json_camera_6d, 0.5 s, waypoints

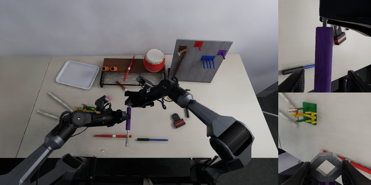R -41 53 702, -69 33 64, 72 33 61, 33. L -66 114 656, 70 10 71, 69 -33 -64, 44. Camera 850, -2 -45 -89
{"right": {"position": [-0.041, 0.053, 0.702], "rotation": [0.014, -0.885, 0.465, 0.722, 0.330, 0.608], "gripper": 0.033}, "left": {"position": [-0.066, 0.114, 0.656], "rotation": [-0.170, -0.940, 0.297, 0.692, -0.328, -0.643], "gripper": 0.044}}

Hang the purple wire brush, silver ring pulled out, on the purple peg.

{"right": {"position": [-0.041, 0.053, 0.702], "rotation": [0.014, -0.885, 0.465, 0.722, 0.330, 0.608], "gripper": 0.000}, "left": {"position": [-0.049, 0.116, 0.675], "rotation": [-0.170, -0.945, 0.278, 0.690, -0.316, -0.651], "gripper": 0.039}}
